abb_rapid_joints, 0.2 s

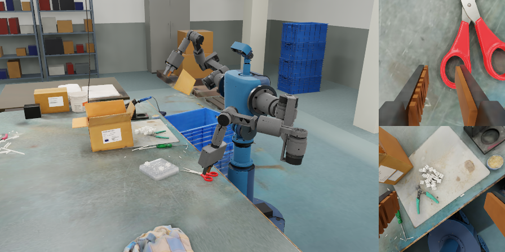R joints 62 8 -114 -74 -114 -102, 303 -498 347, 55 -1 -84, -56 -74 -36, 68. L joints -5 22 -115 -99 76 14, 367 331 52, 14 -28 -95, -88 -48 1, 21. Camera 942 1678 811, -32 -88 -34, -94 34 0
T_ROB_R: MoveAbsJ [62.0,8.1,-114.3,-74.4,-114.4,-102.4], vmax, fine, tool0;
T_ROB_R: g_MoveTo 68.0;
T_ROB_L: MoveAbsJ [-5.5,22.5,-114.8,-98.9,76.0,14.4], vmax, fine, tool0;
T_ROB_L: g_MoveTo 20.7;

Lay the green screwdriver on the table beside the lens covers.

T_ROB_R: MoveAbsJ [56.3,14.4,-112.3,-79.3,-113.3,-101.0], vmax, fine, tool0;
T_ROB_L: g_MoveTo 19.9;
